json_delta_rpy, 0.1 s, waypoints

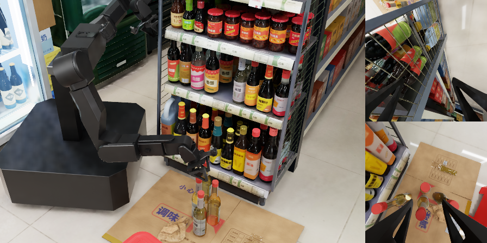R 546 -286 291, 55 -6 -83, -8 -100 1, 62. L 264 296 662, 55 -1 -83, -58 72 -39, 99. Camera 582 -1615 1467, -8 82 -56, 99 10 0

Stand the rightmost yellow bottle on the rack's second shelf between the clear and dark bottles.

{"right": {"position": {"x": 14.1, "y": 1.7, "z": -16.9}, "rotation": {"roll": 0.4, "pitch": 0.2, "yaw": 0.3}, "grip": 0.61}}
